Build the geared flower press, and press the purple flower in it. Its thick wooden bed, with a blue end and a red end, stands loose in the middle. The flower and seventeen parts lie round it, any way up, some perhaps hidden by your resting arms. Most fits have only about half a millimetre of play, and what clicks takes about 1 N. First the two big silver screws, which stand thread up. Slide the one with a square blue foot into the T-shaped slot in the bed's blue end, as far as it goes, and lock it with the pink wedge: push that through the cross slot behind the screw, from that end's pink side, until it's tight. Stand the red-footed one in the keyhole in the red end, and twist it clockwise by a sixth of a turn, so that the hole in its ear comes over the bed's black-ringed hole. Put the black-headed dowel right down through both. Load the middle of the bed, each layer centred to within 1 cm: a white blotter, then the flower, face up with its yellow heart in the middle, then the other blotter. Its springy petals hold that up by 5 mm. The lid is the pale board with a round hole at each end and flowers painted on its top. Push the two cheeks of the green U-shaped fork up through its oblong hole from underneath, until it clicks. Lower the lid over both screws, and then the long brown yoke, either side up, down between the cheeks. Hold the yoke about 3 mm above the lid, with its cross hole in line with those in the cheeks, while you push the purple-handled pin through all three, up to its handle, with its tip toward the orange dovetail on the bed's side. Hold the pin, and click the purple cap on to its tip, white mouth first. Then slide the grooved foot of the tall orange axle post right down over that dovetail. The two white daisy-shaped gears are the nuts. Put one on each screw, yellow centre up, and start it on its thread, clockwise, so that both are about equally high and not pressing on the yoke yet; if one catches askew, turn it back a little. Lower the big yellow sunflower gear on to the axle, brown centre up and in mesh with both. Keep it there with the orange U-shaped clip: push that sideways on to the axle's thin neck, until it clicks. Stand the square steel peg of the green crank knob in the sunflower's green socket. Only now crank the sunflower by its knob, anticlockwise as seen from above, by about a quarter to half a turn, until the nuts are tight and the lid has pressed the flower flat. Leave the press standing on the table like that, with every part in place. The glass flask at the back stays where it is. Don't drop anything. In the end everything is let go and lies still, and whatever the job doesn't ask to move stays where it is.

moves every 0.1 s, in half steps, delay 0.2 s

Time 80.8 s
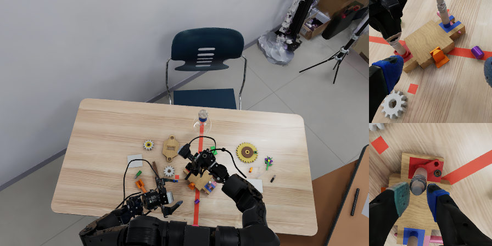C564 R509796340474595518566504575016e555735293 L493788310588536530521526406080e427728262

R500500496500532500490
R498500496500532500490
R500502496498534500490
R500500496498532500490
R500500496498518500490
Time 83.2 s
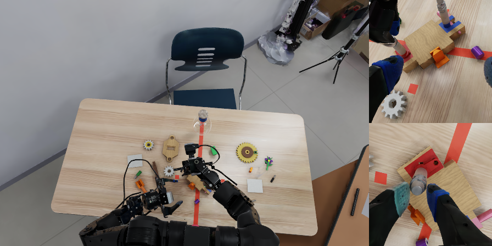C564 R507796340491595531599504516016e549740289 L493788310588536530521526406080e427728262

hold
R504500500500496500490 L481496514492488501500
R504500500500490500490 L462492527484474503500
R502498500500492500525 L429486555475452508500
R502498500500496500525 L404482569465438511500
R502498504502498500519 L392480576463432511500
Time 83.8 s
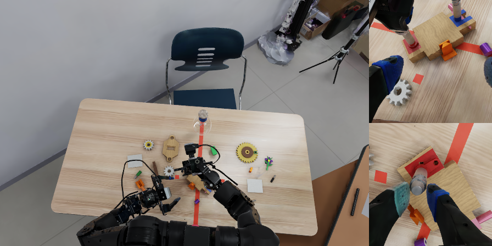C564 R507796340490595530598505519020e549740289 L487787316581542542539515409080e425725262

R499494508 L394480576463432511500
R501474506 L396478575465434511500
R502454504504496500500 L399472579467434511500
R510448495506482503500 L424472569477448508500
R517450488511470507500 L449476555484462503500
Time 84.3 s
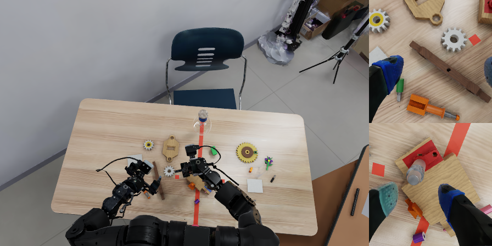C564 R509794337490596526598505519039e553740288 L461782332540569560585495448080e422718263

R536462477513454509500 L475488530494480501500
R541470468515440511500 L495490516502494498500
R551478463515434513500 L503496506
R551480463517430515500 L500498504
R555482463517432515500
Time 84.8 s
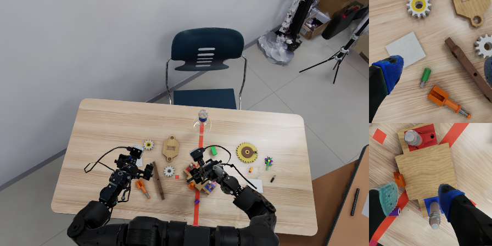C564 R519787330471592526579508561039e571737282 L455779339529574561593494463080e422719266

R555484461515432513500
R545496468513442511500
R536508473509452507500
R519514482507470505500
R509516491504484504500
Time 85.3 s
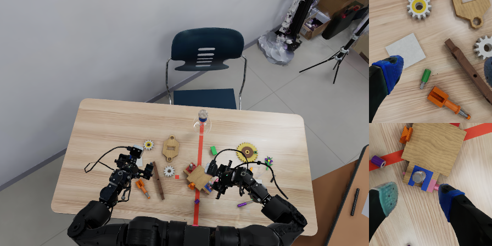C564 R532785321449585513533505594039e587730273 L455779339529574561593494463080e422720266

R504508498502492502500
Re505492508
R498496504e505492508
R499494506
R499494508
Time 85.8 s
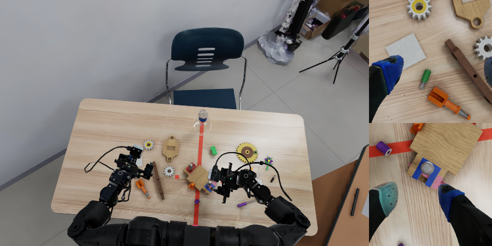C564 R533789318448585509526506597039e589729272 L455779339529573561593494463080e422720266

R499494506
R498496504
R498496502
hold
hold
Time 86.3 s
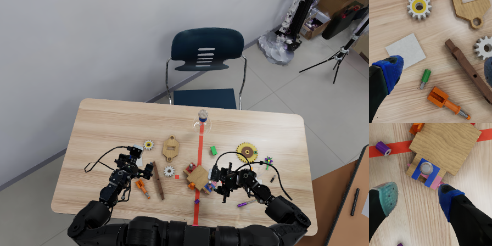C564 R533788319448585510526505596039e589729273 L455779339529573561593494463080e422720266

hold
R496506504
R491512509
R485526511
R483538510e484506523
R486542505e486504523
R492538505
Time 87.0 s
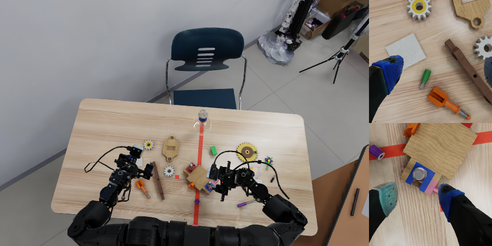C564 R531792321447584511526504596039e587730275 L455779339529573561593494463080e422720266

R492528503
R492522499
R492520499
R494520499
R494518499
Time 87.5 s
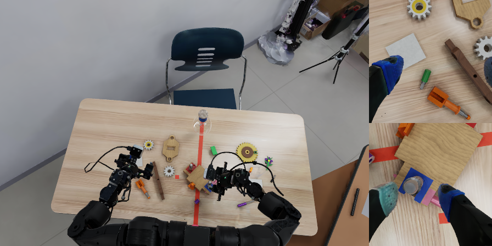C564 R529798323448584511526503596039e584731278 L455779339529573561593494463080e422720266

R494516497
R493516495
R493518495
R495514494500500500461
R495508494500500500461
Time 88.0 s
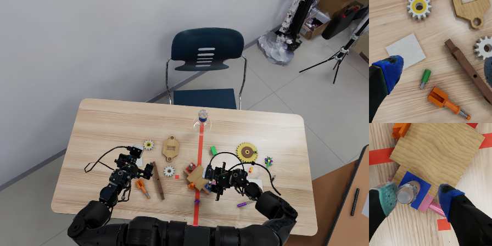C564 R529802324448584512526503596039e582733279 L455779339529573561593494463080e422720266

R498504496500500500476
R500502500500500500486
R502502502500500498486
R502504500500500498486
R500504498
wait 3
R498502502500510500490
R496500502500520498490
R488500499500534500490
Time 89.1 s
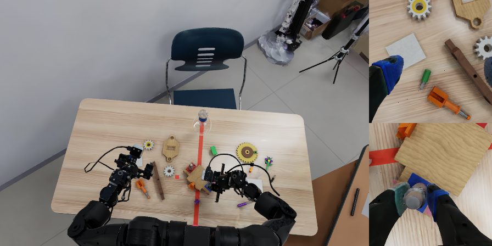C564 R528803322447584511526504596015e581734278 L455779339529573561593494463080e422720266

R480500498500544502490
R476500498500548502490
R472500496500546502490
R467500495500546504490
R465500495498544504490
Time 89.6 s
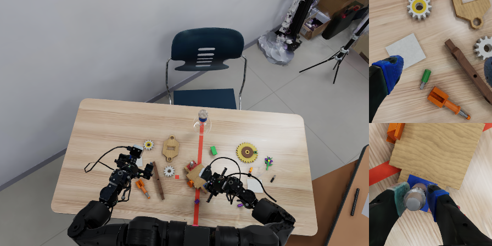C564 R525803323457585531560502580016e579737273 L455779339529573561593494463080e422720266

R462498497498544504490
R462498499498544504490
R466500503498544504490
R470500507498544504490e442530481
R473500510500546502490e434528482
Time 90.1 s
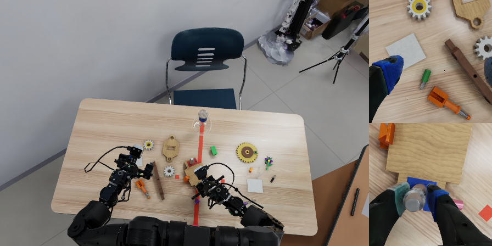C564 R517803324473585545588503548016e570744270 L455779339529573561593494463080e422720266

R475500514500548502490
R481502510498536502490
R489500509500524500490
R495498507500512500490e469508487
Re480506484
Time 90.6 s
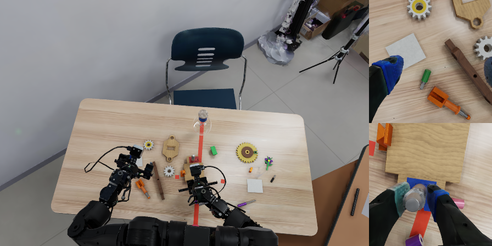C564 R511803327488585552599504516016e558748267 L455779339529573561593494463080e422720266

R502498504
hold
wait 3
R500500502502502500525
R500500502502502500525
R500500502500500500519
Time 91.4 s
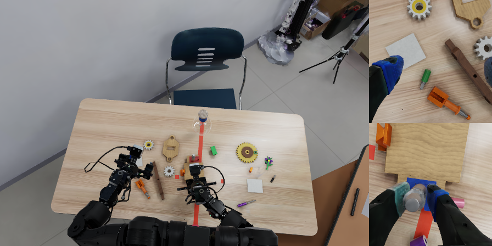C564 R511803327489585552599504514020e555749266 L455779339529573561593494463080e422720266

hold
hold
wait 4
R501482492
R503466484
R503446486502498500500
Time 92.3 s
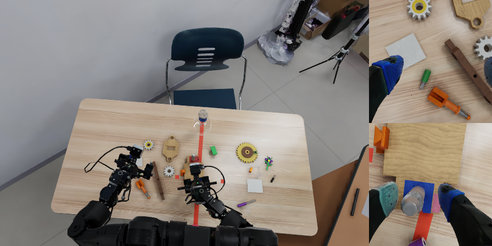C564 R511802327490585552599504513039e555749265 L455779339529573561593494463080e422720266

R502442480e500504476
R501444486500486502500e500504472
R499454486498476504500
R506466495502460502500
R510480501502450500500
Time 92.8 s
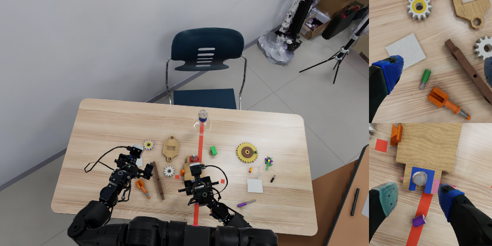C564 R511790323484585550597504524039e559749263 L455779339529573561593494463080e422720266

R515488509504442500500
R513492511504436502500
R515496507502436500500e540480521
R515498507502436500500e530480525
R512500505502452500500
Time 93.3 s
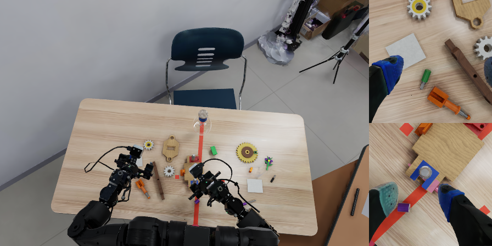C564 R514787321459585534569505572039e569745266 L455779339529573561593494463080e422720266

R515500509502468498500
R506498503500484500500
R505498506
hold
hold
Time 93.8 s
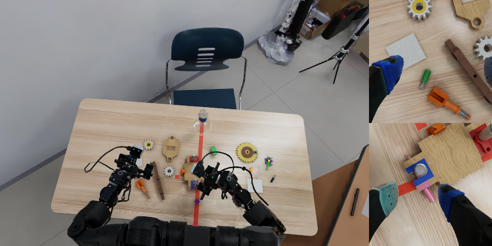C564 R516787322451584523548505587039e573742271 L455779339529573561593494463080e422720266

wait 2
R496508500
R492518499
R490534501
R486542501
R490544503
R490538505
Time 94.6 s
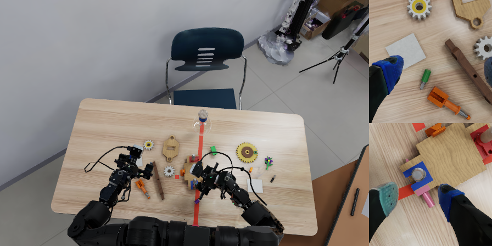C564 R515792324451584523549504587039e572743271 L455779339529573561593494463080e422720266

R492528503500498498500
R494522503
R496518502
R496518500
R496514500
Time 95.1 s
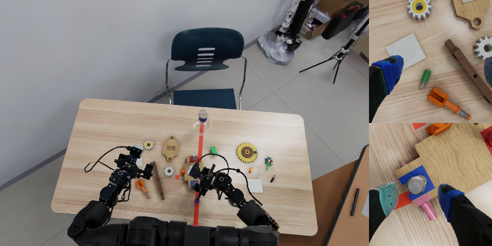C564 R513799324451584523548504588039e568744272 L455779339529573561593494463080e422720266

R494514501
R494514503
R496514502
R498510502
R498504500502500500461
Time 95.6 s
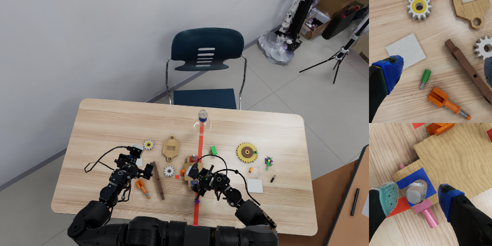C564 R512803325451584522548504588039e567744273 L455779339529573561593494463080e422720266

R498500500502500500461
R500500498500500500476
R500502500500500498486
R500500500500500498485
R498500498500500500485
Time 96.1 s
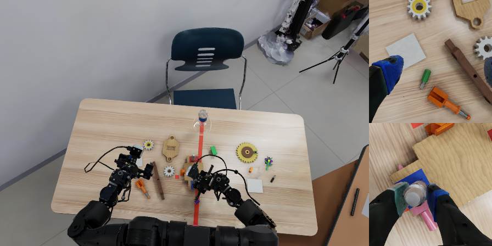C564 R512803325451584523548504588016e566745272 L455779339529573561593494463080e422720266

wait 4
R498500502500510500490
R498500502500520500490
R497500506500534500490
R494500505500544500490
R497500506500548500490
R499502508498548502490
R501502510498550500490
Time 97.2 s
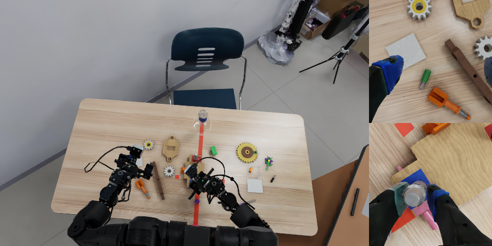C564 R509803326461584536571503570016e562747269 L455779339529573561593494463080e422720266

R501502512498550500490
R503502512500538500490
R503502510500526500490
R505500506500514500490
R506500503500506500490
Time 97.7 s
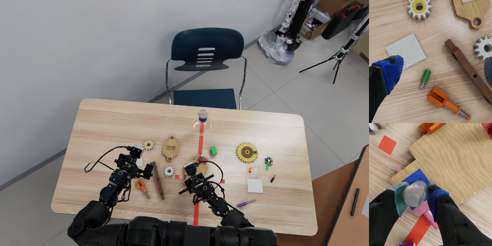C564 R507803328475584547591504542016e554749266 L455779339529573561593494463080e422720266

R508500503
R508502503
R508502503
R508500503
R506500503
R504500502
R504500502
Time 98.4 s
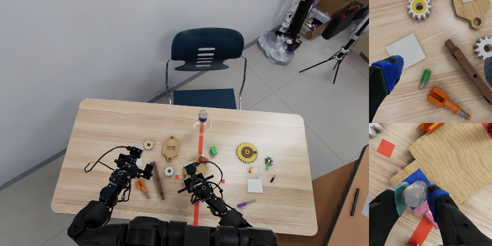C564 R507803328475584547592504540016e553749265 L455779339529573561593494463080e422720266

R504500502
R504500502
R504500502
R504502502
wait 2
R502500500500502500525
R502500500500500500525
R498500498500498500519
R488500495
R490500495
R492500497
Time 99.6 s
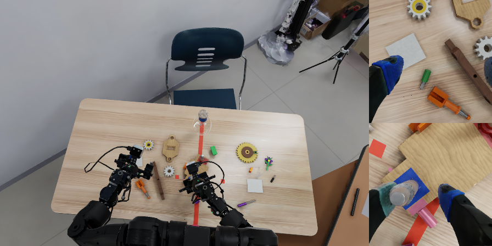C564 R509804329478584549593503537039e554749265 L455779339529573561593494463080e422720266

R494498499
R496498498
R498500500
R501480492
R505458486
R511440485504498498500
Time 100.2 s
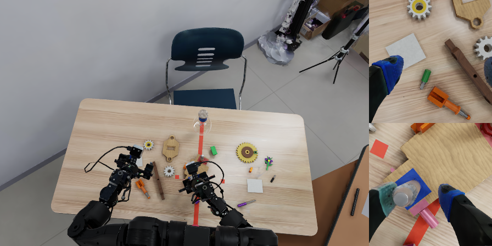C564 R508802328477585548593504538039e555749265 L455779339529573561593494463080e422720266

R517436482504496496500
R529444485515488487500
R543454492526480478500
R565480490531470465500
R576492497538464456500
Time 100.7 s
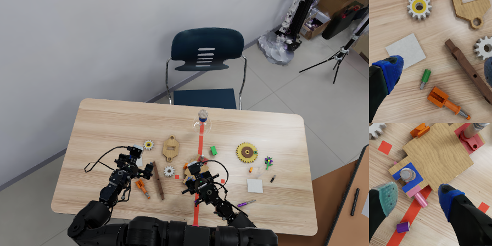C564 R515788326480581555589491545039e563747262 L455779339529573561593494463080e422720266

R584502497540458452500
R586506494536456453500
R592508496530454449500
R592510498525450448500
R594512500519450446500
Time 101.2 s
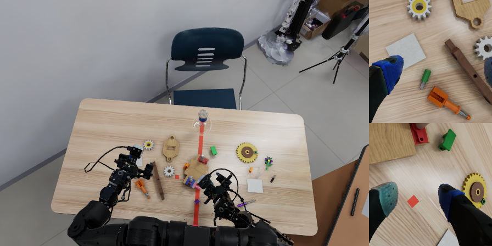C564 R537788327486565575554441560039e582738257 L455779339529573561593494463080e422720266

R600516499513450445500
R603514503507450443500
R607516503501452440500e536448497
R607516503493456440500e526454500
R609516502487460439500
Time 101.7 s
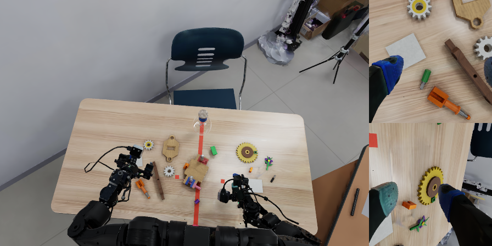C564 R561791327481565573487424564039e595724257 L455779339529573561593494463080e422720266

R613516506480464437500
R613520504474468438500
R611522504470476436500
R609522504466484437500
R591528508469490448500
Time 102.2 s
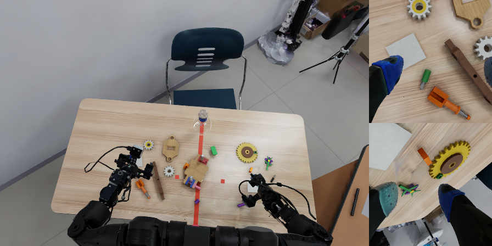C564 R589796327503584554432462563039e598718260 L455779339529573561593494463080e422720266

R575536511472496458500
R553534507481500472500
R533526509491500485500
R516514503495500494500
R506504501
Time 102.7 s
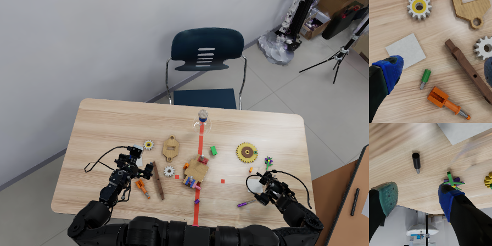C564 R605803329529589535423500564039e596721268 L455779339529573561593494463080e422720266

hold
hold
R502504504502500500494
R505508508502500500494
R505512506
R505512508
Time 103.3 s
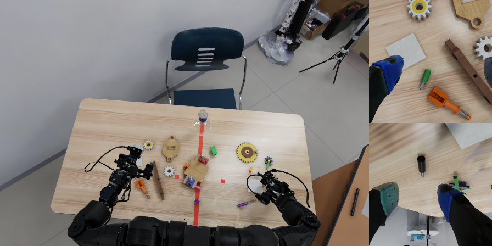C564 R606805329530589535423500564035e594723269 L455779339529573561593494463080e422720266

R505512508
R505512508
R505512506
R505512506
R503508506
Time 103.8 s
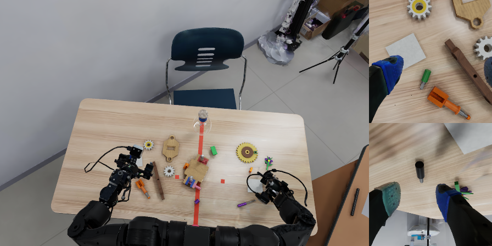C564 R607808331530589535424500564034e592725271 L455779339529573561593494463080e422720266

R502510504
R502512504
R502514504
R502508504
R502508504
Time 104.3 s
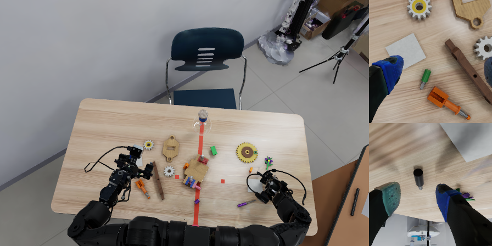C564 R608811332530589535424500564034e590727273 L455779339529573561593494463080e422720266

R502508504
R502506502502500500466
R500502500502500500466
R498502500500500500481
R498500500500500500493
